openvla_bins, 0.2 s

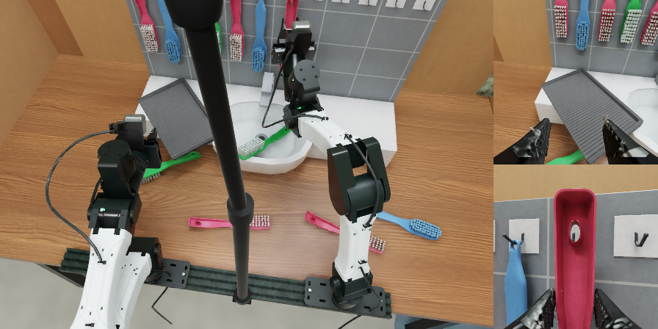R 107 -346 884, -6 -99 15, 100 -6 2, 26. L -243 -76 857, 3 -70 71, 100 2 -2, 45. Camera 981, 0 -51 -86

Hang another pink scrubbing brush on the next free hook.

127 125 130 130 132 128 56 128 128 128 128 128 128 120
